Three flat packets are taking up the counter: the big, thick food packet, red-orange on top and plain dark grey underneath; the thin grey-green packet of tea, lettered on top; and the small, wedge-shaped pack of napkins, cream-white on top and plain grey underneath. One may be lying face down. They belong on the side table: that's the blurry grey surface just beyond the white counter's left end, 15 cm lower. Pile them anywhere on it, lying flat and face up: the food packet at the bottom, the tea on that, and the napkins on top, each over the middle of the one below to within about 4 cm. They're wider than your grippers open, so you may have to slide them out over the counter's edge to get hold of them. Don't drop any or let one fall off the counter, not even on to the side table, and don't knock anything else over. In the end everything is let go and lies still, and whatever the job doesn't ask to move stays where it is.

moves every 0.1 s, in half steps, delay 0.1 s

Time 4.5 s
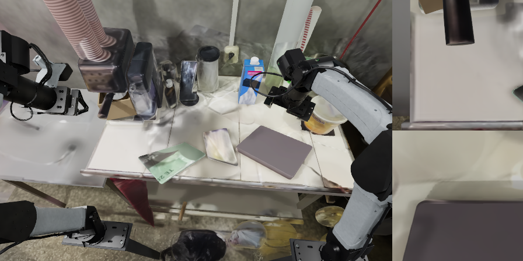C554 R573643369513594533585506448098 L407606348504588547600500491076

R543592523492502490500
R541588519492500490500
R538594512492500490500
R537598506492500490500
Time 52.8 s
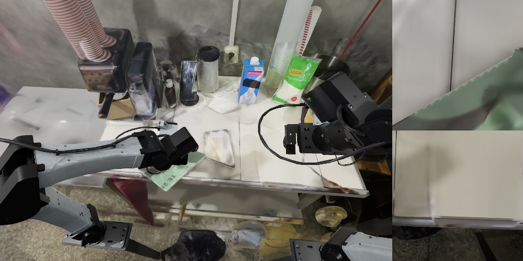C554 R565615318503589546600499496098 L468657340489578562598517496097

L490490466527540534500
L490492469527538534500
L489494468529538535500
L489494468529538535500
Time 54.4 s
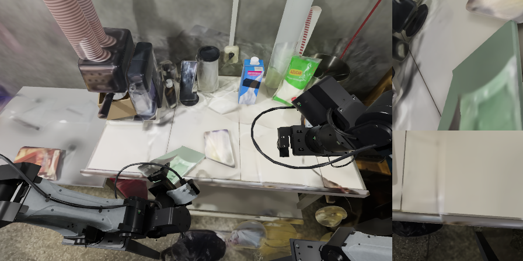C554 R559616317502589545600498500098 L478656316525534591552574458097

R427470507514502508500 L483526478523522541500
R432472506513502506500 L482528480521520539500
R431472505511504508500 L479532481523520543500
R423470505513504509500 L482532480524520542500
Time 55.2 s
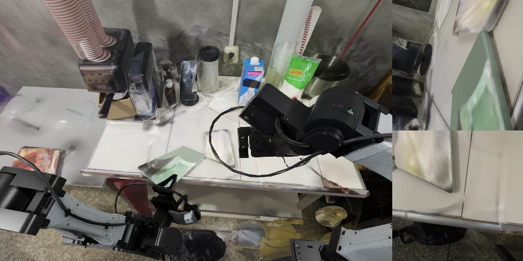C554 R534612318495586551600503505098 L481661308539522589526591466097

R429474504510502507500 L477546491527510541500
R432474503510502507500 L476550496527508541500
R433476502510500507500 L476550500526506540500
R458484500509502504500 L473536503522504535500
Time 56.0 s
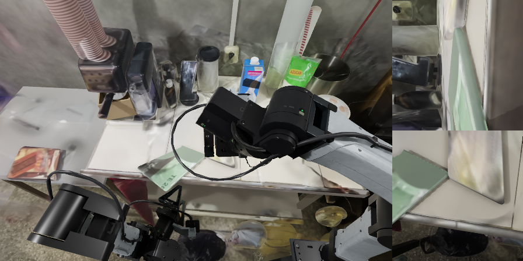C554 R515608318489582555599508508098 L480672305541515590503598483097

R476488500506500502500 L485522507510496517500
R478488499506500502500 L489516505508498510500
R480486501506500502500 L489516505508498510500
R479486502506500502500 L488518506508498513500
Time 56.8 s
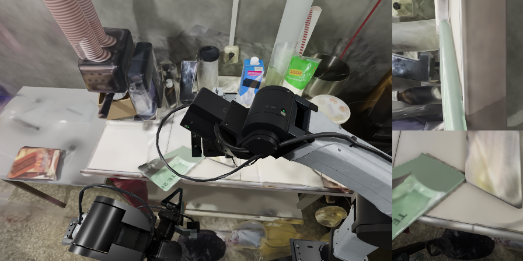C554 R509607318487582556599509510098 L480678306538512592497599489097

R496490499 L489504505503500507500
R497494500 L489502505503500507500
L488504504503500510500
L487504505501500508500
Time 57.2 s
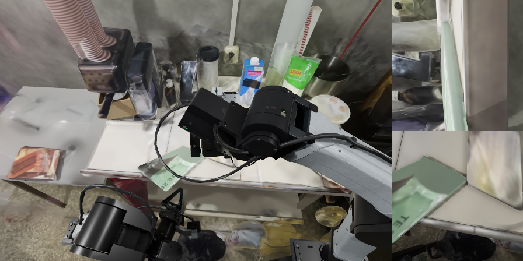C554 R508606318487581558599509509098 L480678306538511592497599489097

L488502504
L493500503
hold
hold
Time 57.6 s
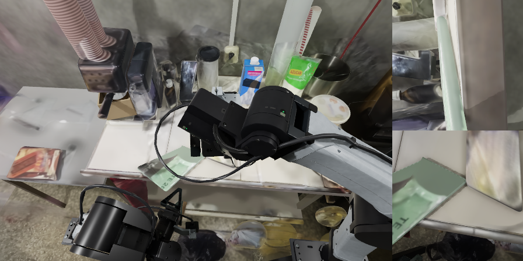C554 R509606318488580558599509509098 L478678306537512592494599490097

hold
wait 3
L484498508501494498461
L469500517501488498461
L458498524503484495481
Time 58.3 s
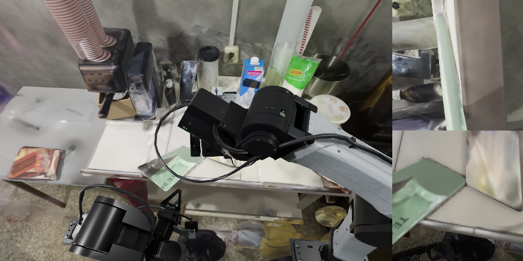C554 R509606318488580558599509509098 L477679306536512592491599491069

L457492531502480487500
L457494536504476488500
L463494535504476491500
L472492529504480488500
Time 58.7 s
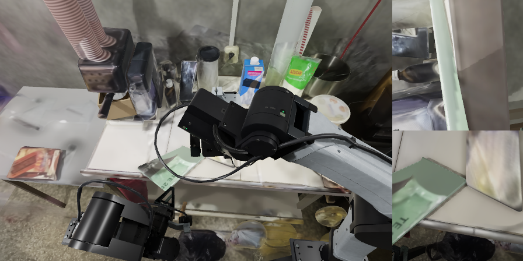C554 R509606318488580558599509509098 L470679311528511595490599491059

L485490518503486485500
L487492518502488490500
L486494520503488492500
L485496521503486495500
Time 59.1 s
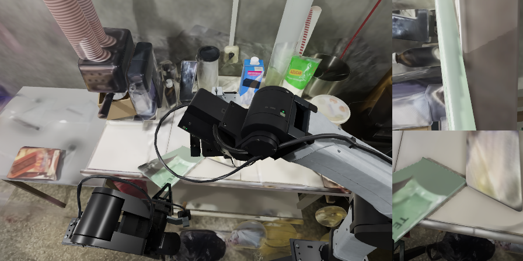C554 R509606318488580558599509509098 L468679314523510597496599491059

L483498520504486501500
L483500520503488502500
L490498518502488497500
L494496513502490497500
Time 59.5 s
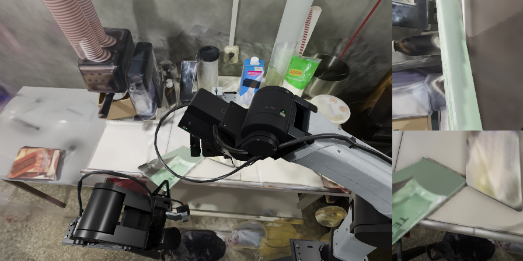C554 R509606318488580558599509509098 L466679316517510598495599491059

L497496508502494497500
L505492506502494490500
L507494505502496490500
L504496505503496495500
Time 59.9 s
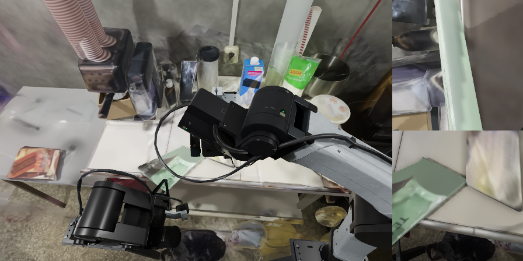C554 R509606318488580558599509509098 L465679317516510598496599491059

L499498504
L497502505504496505500
L498502503
hold
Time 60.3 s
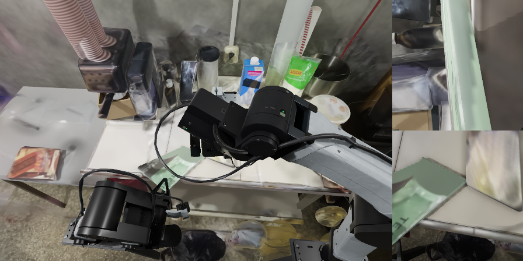C554 R509606318488580558599509509098 L465678318515508599497600492059

hold
hold
hold
hold
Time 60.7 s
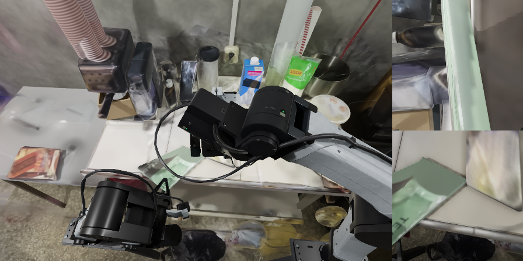C554 R509606318488580558599509509098 L465678318514508599497600493059

L500500503498498499460
L501500506498498499460
L502498504498498496468
L504498501499500494486
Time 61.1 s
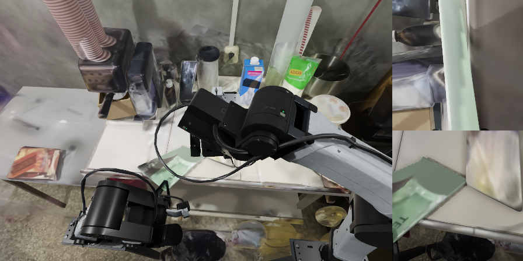C554 R509606318488580558599509509098 L465678318513508599495600493016

L503498500500500497495
L503498500500500497495
L500480500495502494495
L500460500490504490490
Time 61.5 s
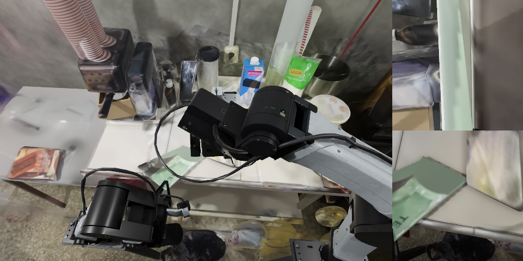C554 R509606318488580558599509509098 L465678319512508599495600493012

L500436500485504480490
L496426502484504474490
L478426514481500475490
L461430524480496483490
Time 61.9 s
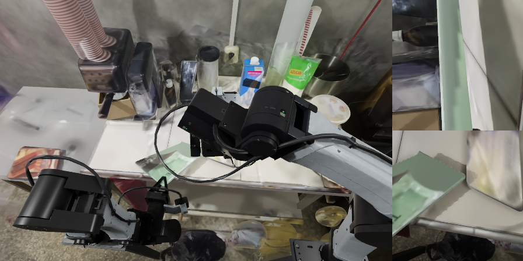C554 R509606318488580558599509509098 L464668319514513598499599487012

L444448534479492495490
L442462537480490498490
L439476538481490506490
L459490523485498507490
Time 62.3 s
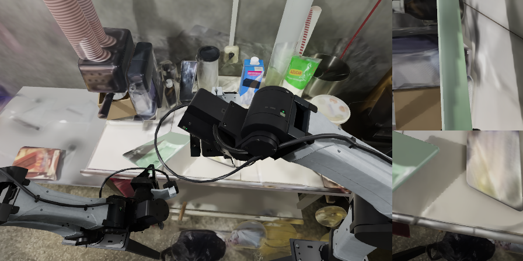C554 R508606318488580558599509509098 L454657326506522597505597478012

L459492520484498508490
L446492521482494512490
L433482526481488509490
L463480518487494501490
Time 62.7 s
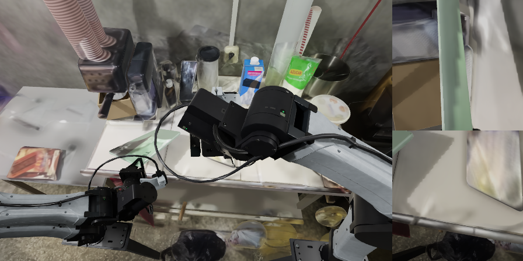C554 R508606318488580558599509509098 L443655330497530595501595470012

L469474517487494498490
L459470517484492498490
L442464523482486497490
L469468517489494495490
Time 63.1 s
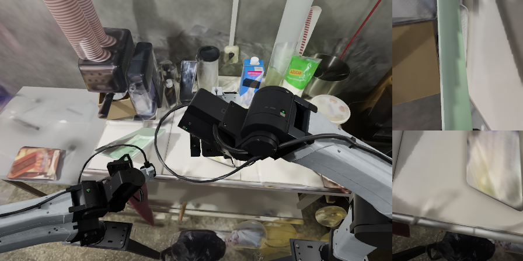C554 R508606318488580558599509509098 L432653333486538591502592462012

L468472514489494495490
L455474512485492497490
L440466516483486496490
L466470513489494492490
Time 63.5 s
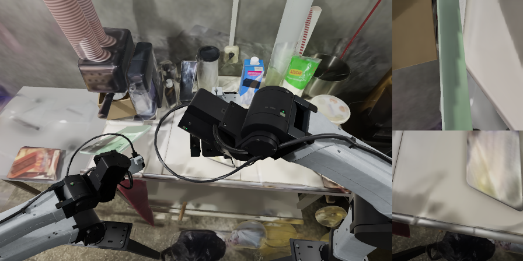C554 R508606318488580558599509509098 L421649336475545586508589455012

L468472511490496490490
L454478509489494492490
L439474511489488492490
L466476510492498494490
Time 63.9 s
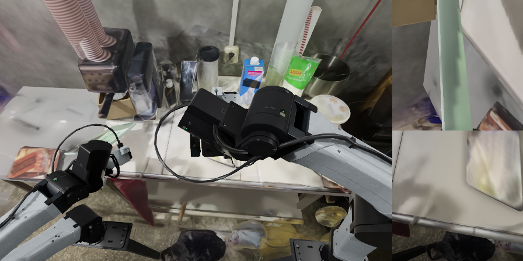C554 R508606318488580558599509509098 L412646337468550580515586452012

L467482509493498493490
L454486507494496491490
L438486505494490491490
L465484507497500493490
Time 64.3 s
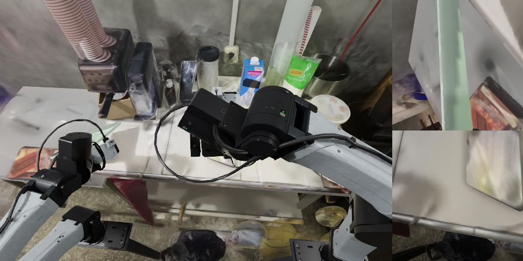C554 R508606318488580558599509509098 L398645337458556572525583450012

L470488508503502492490
L458494507506498492490
L440502502507492493490
L464508502503500495490
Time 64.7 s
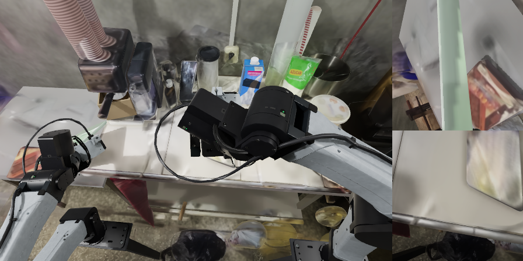C554 R508606318488580558599509509098 L387644336452556568533583454012

L470524498502504494490
L461534497506504492490
L445540491507500490490
L472536498503506492490
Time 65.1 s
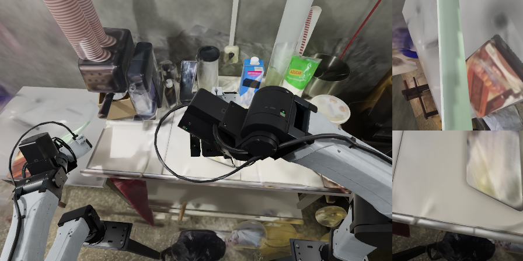C554 R508606318488580558599509509098 L376645334446553565538584462012

L476536503504512488490
L465536505509512487490
L448540500510510485490
L478538507506516485490
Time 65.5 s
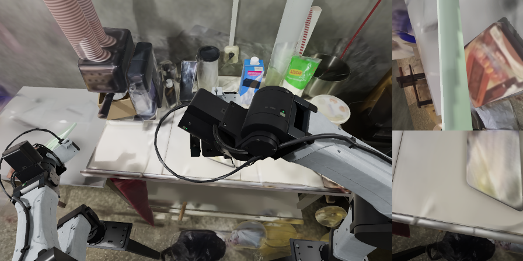C554 R508606318488580558599509509098 L364649332443552564543585469012

L481536509509520484490
L470532511513520482490
L451530507515518482490
L478526511512520484490
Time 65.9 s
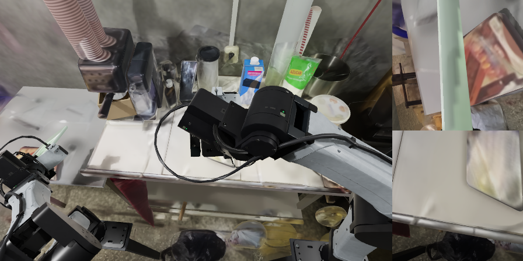C554 R508606318488580558599509509098 L354655330446555564550582472012

L473510518516522487490
L454492524523522492490
L436500518522520486490
L461494521519520491490
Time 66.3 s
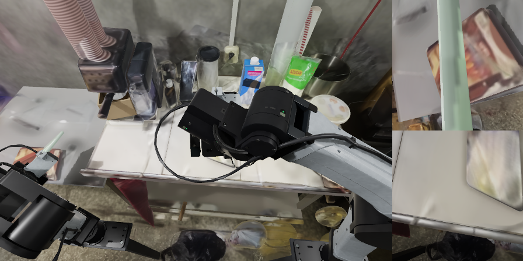C554 R508606318488580558599509509098 L346662328453558567559577475012

L461490521519522491490
L451492522521522488490
L431500518520520485490
L459496517518518488490
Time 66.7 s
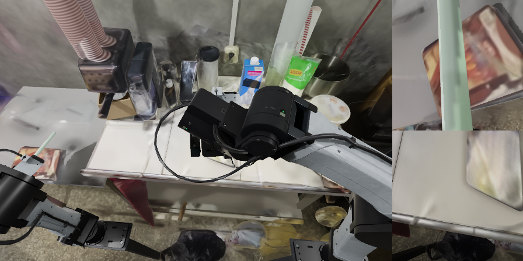C554 R508606318488580558599509509098 L335665328460558571565572477012

L460496518518520488490
L451498517519520487490
L436502514520518485490
L456498513518518488490
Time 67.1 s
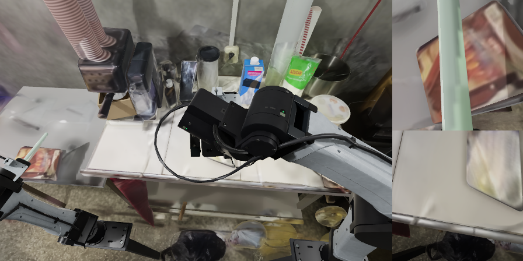C554 R508606318488580558599509509098 L325669327468559575572566479012

L465492515519518491490
L469490517517516493490
L470492515516514494490
L475492514515514493490
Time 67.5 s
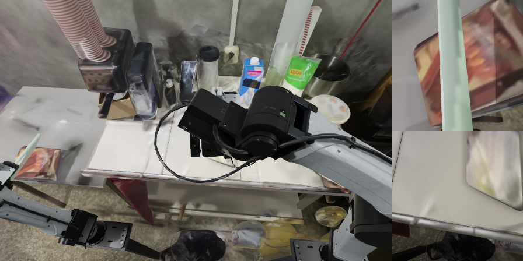C554 R508606318488580558599509509098 L317671327474558577576561479012

L482490515513514495490
L482488515514512498490
L488488514514512498490
L491490513514510498490
